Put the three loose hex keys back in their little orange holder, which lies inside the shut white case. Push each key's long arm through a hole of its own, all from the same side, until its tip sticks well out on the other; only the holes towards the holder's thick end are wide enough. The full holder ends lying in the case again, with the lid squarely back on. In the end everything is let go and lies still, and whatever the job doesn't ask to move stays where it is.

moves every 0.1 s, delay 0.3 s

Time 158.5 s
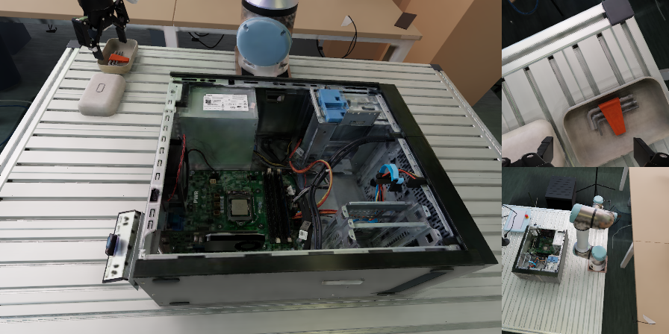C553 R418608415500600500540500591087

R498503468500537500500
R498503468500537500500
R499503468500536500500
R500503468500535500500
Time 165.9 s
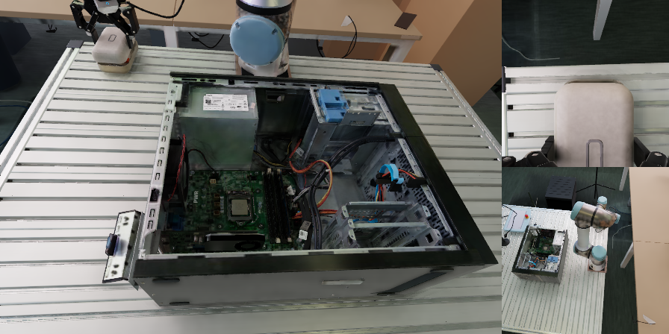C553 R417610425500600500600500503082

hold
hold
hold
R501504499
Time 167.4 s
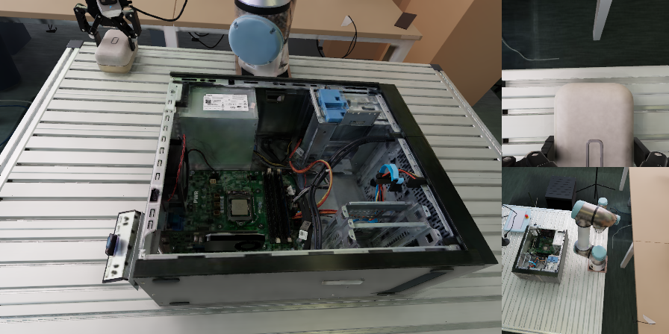C553 R418612426500600500600500503082

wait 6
R500478500
R500457500
R499436500
R498423500
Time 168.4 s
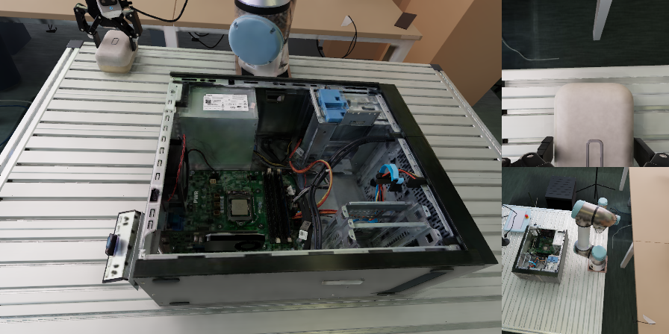C553 R418613426500600500600500503087

R499437500
R499455500
R500473500
R500486500
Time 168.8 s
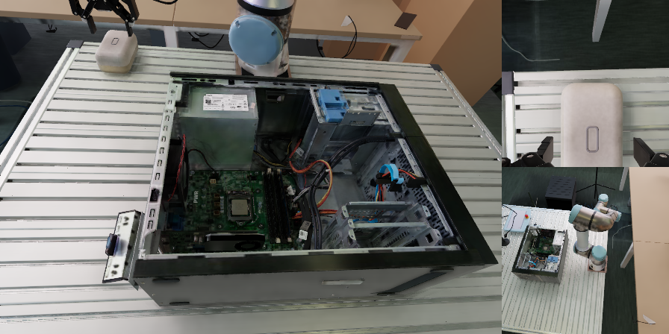C553 R418600426500600500600500503087

R499493500
R499496500
R499498500
hold
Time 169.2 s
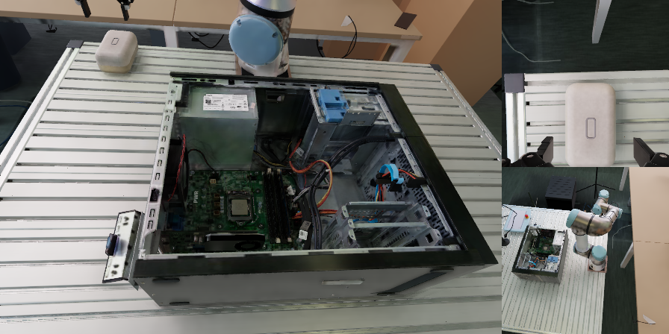C553 R418592425500600500600500503087

hold
hold
hold
hold
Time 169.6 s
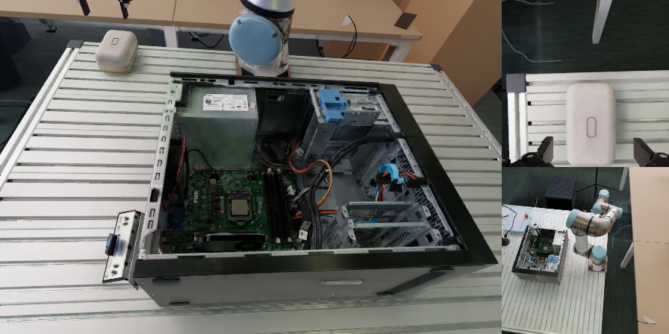C553 R418591426500600500600500503087

hold
hold
hold
hold
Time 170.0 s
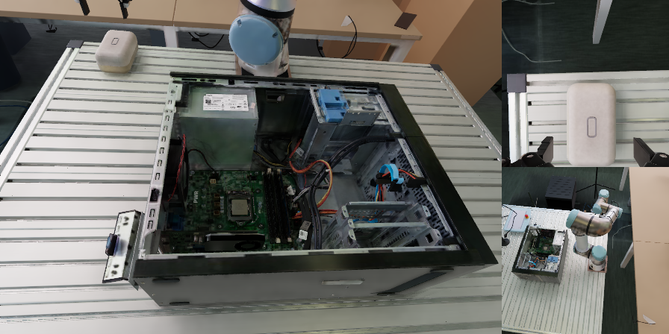C553 R417591425499600500600501503087

hold
hold
hold
hold
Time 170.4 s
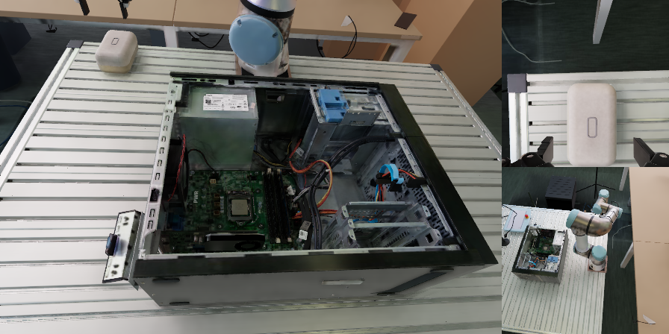C553 R417591426499600500600501503087

hold
hold
hold
hold
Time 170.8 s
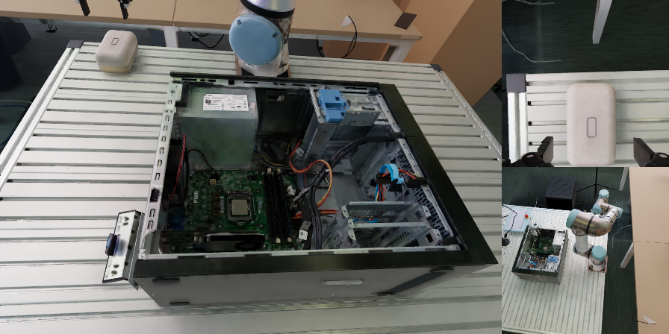C553 R418591425500600500600500503087

done
